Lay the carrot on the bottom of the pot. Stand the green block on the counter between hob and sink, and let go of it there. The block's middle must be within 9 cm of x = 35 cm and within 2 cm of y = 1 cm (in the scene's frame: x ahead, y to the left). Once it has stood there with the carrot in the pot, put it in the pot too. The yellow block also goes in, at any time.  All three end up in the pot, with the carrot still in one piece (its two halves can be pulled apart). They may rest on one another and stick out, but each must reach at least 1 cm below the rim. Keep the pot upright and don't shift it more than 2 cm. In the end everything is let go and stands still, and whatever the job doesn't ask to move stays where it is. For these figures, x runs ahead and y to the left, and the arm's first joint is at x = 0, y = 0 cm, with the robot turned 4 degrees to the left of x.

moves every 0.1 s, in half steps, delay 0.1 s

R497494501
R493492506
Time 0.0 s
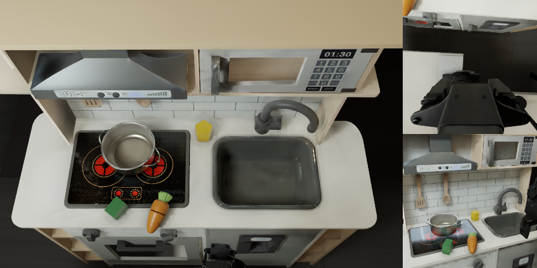C562 R502688274503600509400504494051

R488494512
R483496519
R466504538502502501500
R449512552506506501500
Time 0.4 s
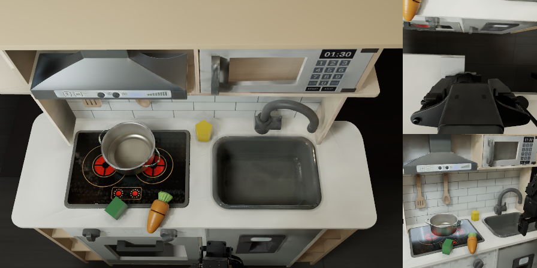C562 R500687275502599510400503498051

R451514548505500498500
R449518548507504499500
R446520553512510498500
R446522549509508500500
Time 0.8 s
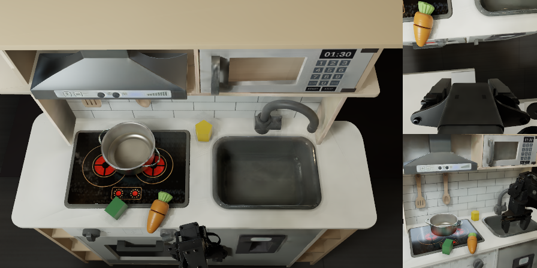C562 R492689285504599516400502509051

R447524547509510500500
R445526550512514498500
R455522539508506497500
R455524537506506496500
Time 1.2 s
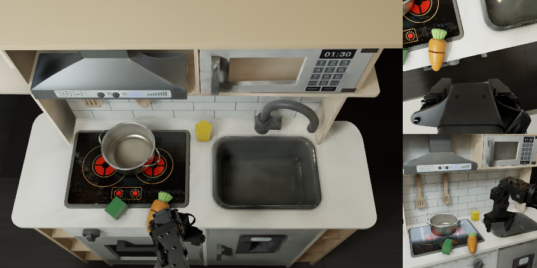C562 R483693294506597523402501522051

R454526546510512498500
R462522532505504498500
R467522525503500499500
R468520528504504500500
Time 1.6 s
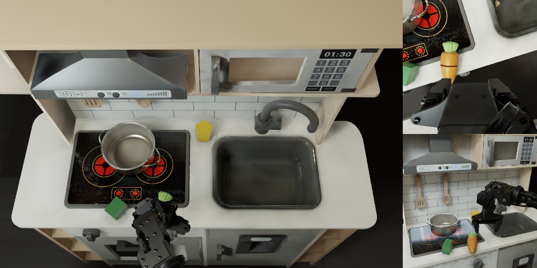C562 R477696301509596528405500530051

R470518524503502499500
R474518519503500499500
R476518520503500499500
R479516517
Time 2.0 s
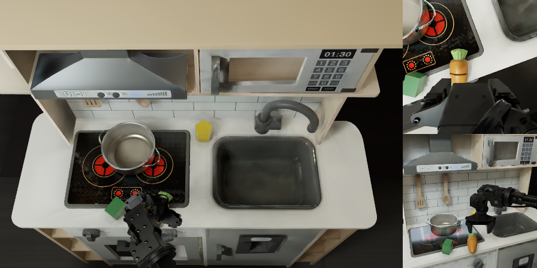C562 R473699306510595531406499535051

R481514514501498498500
R487516510
R488516508
R489518506
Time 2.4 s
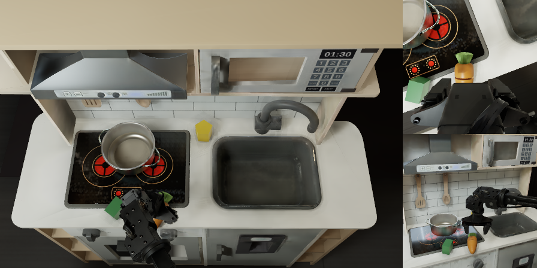C562 R472701308511594531407499536051

R491520505501498498500
R494514504
R494512499
R493510501
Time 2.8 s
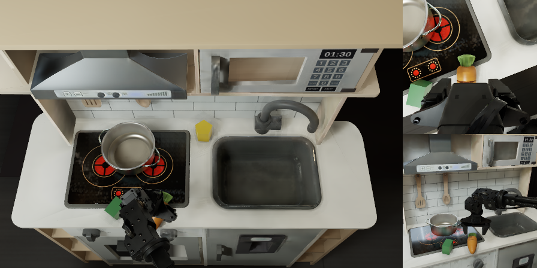C562 R471702309511594533407498536051

R494510499
R491508500
R492508499
R496506500
R497504501
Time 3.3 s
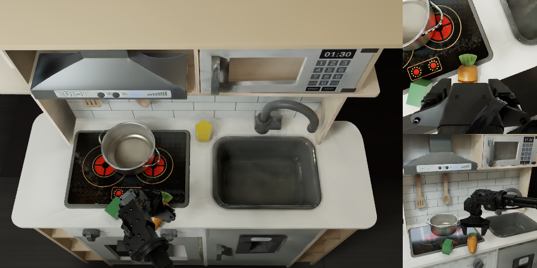C562 R471703309511594533406498535051

hold
hold
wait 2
R504516506
R508532512
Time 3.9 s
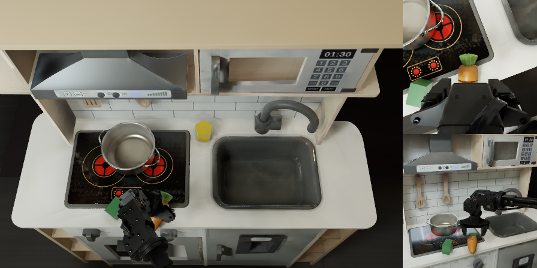C562 R470703309510594533406498535051

R509526508
R508522508
R505522509
R508524508
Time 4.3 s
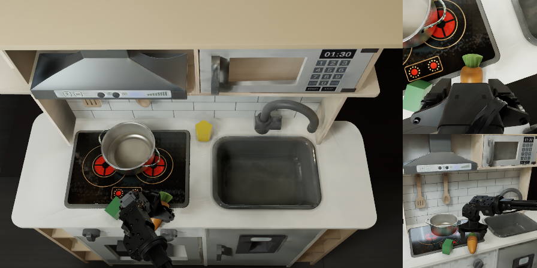C562 R469708310509594533405498532051

R508518508
R507512505
R507512505
R507514505
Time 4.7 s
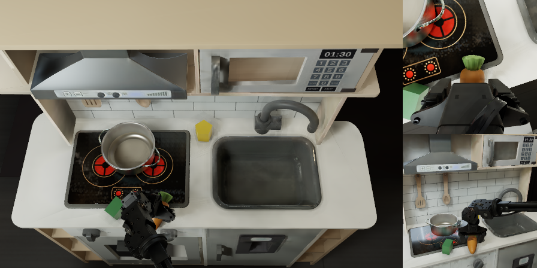C562 R469712311510594533405499532051

R508514506
R508512506
R505508504
R506502502
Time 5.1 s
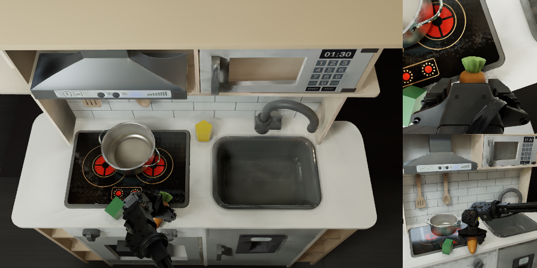C562 R470714312510594533405499532051

R506500502
R506500502
R506500502
R506500502
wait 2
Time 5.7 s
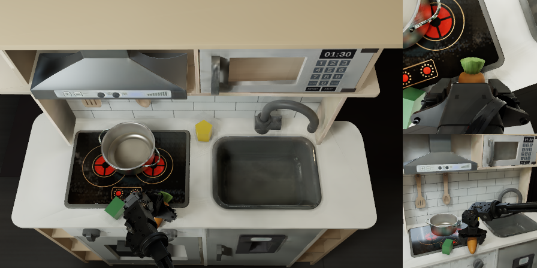C562 R470714312510594533405499533051

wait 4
R500502500
R500504500
R500508500
R502508501
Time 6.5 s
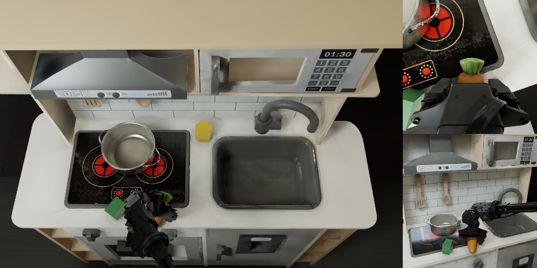C562 R470715312510594533406499533051

R503506499500500500460
R500502500500500500460
R500500500500500500464
R500498500500500500464
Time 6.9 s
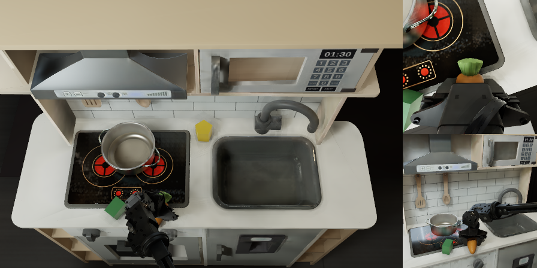C562 R471716313510594533406499533037

R500500500500500500464
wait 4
R494468499
R487436501500502500490
R481422524499510502490
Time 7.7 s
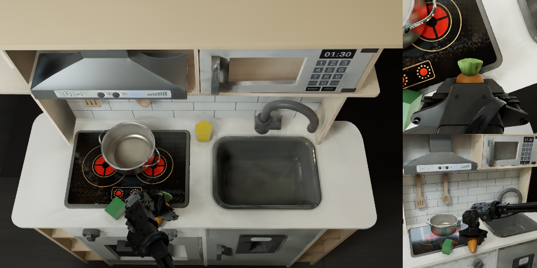C562 R471714313512594531406501535037

R479420550499518502490
R474440561497522501490
R470466559496520500490
R470476559494522499490
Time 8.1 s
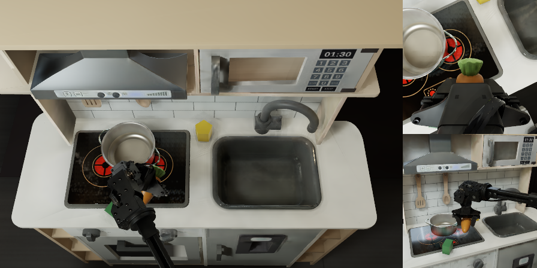C562 R467698322516594531410500545037

R482488536496514500490
R481500540497514501490
R475498552497520501490
R475500557499518502490
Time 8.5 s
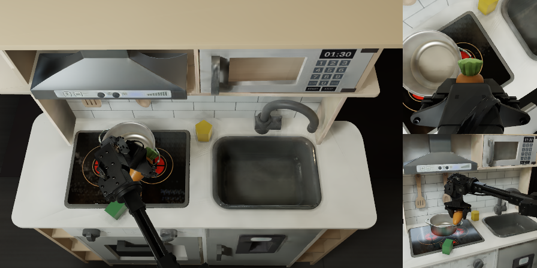C562 R463695331519594528417500555037

R477522553499516502490
R475534557500518504490
R482528536499512502490
R490536522494508499490
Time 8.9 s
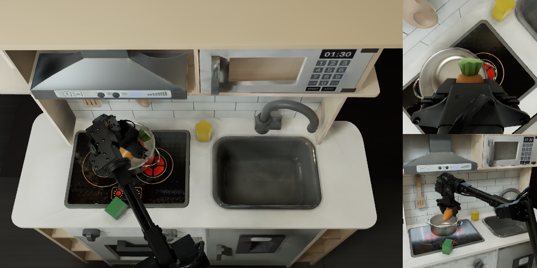C562 R458698342520594527424497565037

R488540517492504499490
R491534516494504499490
R497534507494504498490
R497528501496502500490
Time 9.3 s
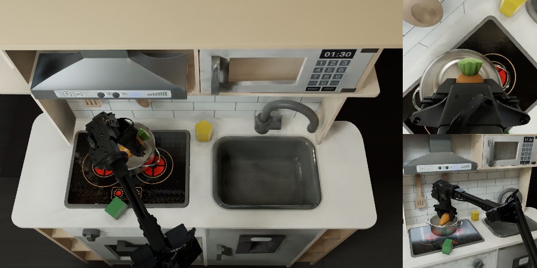C562 R456705346522595524426501567037

R496524498496500500490
R498520499
R498518499
R496514498496500500490
